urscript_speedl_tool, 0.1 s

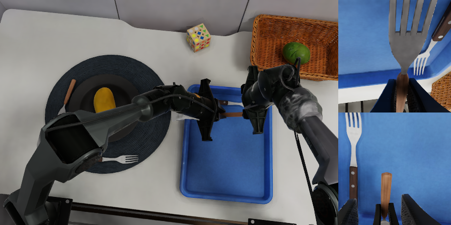R 203 808 289, -4 99 12, 3 12 -99, 35. L 141 875 289, 64 77 8, 0 -10 99, 10. Camera 956, 0 95 32, 100 0 0

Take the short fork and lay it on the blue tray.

speedl(in_tool([0.000, 0.000, 0.000, 0.00, 0.00, 0.00]), a=5) # right
rq_move(164) # right
speedl(in_tool([-0.004, 0.008, -0.004, -0.05, -0.01, -0.02]), a=5) # left
rq_move(255) # left
